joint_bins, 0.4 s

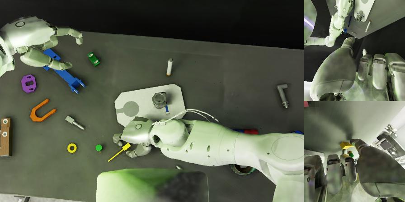R joints 74 -22 -25 85 -93 -5 3, 320 91 12, -27 34 -90, -78 -63 0, 25, tips -49 -74 198, -48 -107 197, -29 -73 101, -9 -77 96, 10 -85 87. L joints 111 -62 -19 81 -75 17 31, 513 203 333, -6 -57 -82, 92 -34 17, 52, tips -50 67 198, -50 129 198, -23 80 98, -2 81 92, 15 86 84. Camera 175 2 1053, 28 0 -96, 0 -100 0

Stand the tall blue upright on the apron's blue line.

127 129 128 126 128 127 129 66 128 128 128 128 128 128 128 128 128 128 128 128 128 128 128 128 128 128 128 128 128 128 136 128 128 128 128 128 128 128 128 128 128 128 128 128 128 128
